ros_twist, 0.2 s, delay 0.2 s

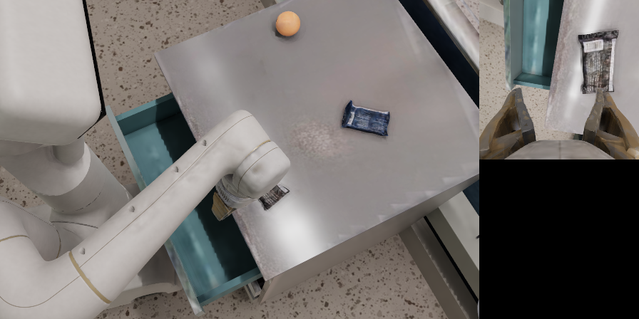R 330 -145 82, -5 4 -100, 93 37 -3, 96. Camera 264 -400 1003, 9 34 -94, 97 -25 0

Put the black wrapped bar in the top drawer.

twist: {linear: {x: 0.024, y: -0.007, z: -0.009}, angular: {x: -0.05, y: -0.08, z: 0.10}}
gripper: {position: 0.097}
